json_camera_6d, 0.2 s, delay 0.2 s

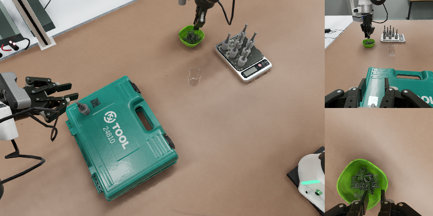R 139 -337 987, -11 41 90, 10 -90 43, 26. L -246 -43 653, 71 -26 65, 59 73 -35, 36. Camera 810, 1 -43 -90
{"right": {"position": [0.139, -0.337, 0.987], "rotation": [-0.989, -0.136, -0.062, 0.097, -0.900, 0.425], "gripper": 0.026}, "left": {"position": [-0.246, -0.043, 0.653], "rotation": [0.385, -0.629, -0.675, 0.587, 0.731, -0.347], "gripper": 0.036}}

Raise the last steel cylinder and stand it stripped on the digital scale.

{"right": {"position": [0.134, -0.344, 0.957], "rotation": [-0.982, -0.123, -0.142, 0.049, -0.899, 0.435], "gripper": 0.052}, "left": {"position": [-0.259, -0.038, 0.648], "rotation": [0.388, -0.626, -0.677, 0.582, 0.736, -0.347], "gripper": 0.036}}
